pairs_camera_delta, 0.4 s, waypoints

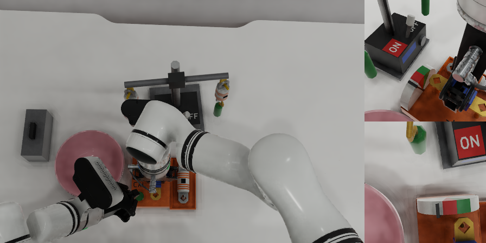R -56 121 1002, -4 31 95, 100 1 3, 23. L -101 152 982, 47 -6 88, 57 78 -25, 0. Camera 1057, 0 -31 -95

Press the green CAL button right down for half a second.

R: position x=+0 y=+5 z=+10 rotation rx=-0.9 ry=-1.1 rz=+0.7 grip=-23 | L: position x=+6 y=+1 z=+15 rotation rx=+0.1 ry=+0.1 rz=+0.1
